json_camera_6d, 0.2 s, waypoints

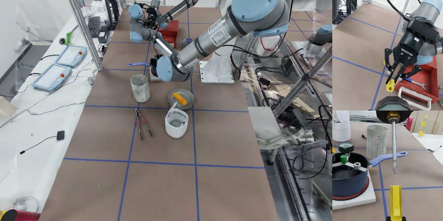R -152 -661 1468, -22 98 -3, -98 -22 1, 15. L -163 -626 1283, 4 -18 98, 95 -29 -9, 56. Camera 1017, 0 -57 -82
{"right": {"position": [-0.152, -0.661, 1.468], "rotation": [0.000, -0.028, -1.000, -0.976, -0.216, 0.006], "gripper": 0.015}, "left": {"position": [-0.163, -0.626, 1.283], "rotation": [-0.299, -0.942, -0.156, 0.953, -0.287, -0.092], "gripper": 0.056}}

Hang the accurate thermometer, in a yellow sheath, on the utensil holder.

{"right": {"position": [-0.152, -0.661, 1.468], "rotation": [0.000, -0.028, -1.000, -0.976, -0.216, 0.006], "gripper": 0.000}, "left": {"position": [-0.163, -0.627, 1.283], "rotation": [-0.300, -0.941, -0.156, 0.953, -0.289, -0.091], "gripper": 0.016}}
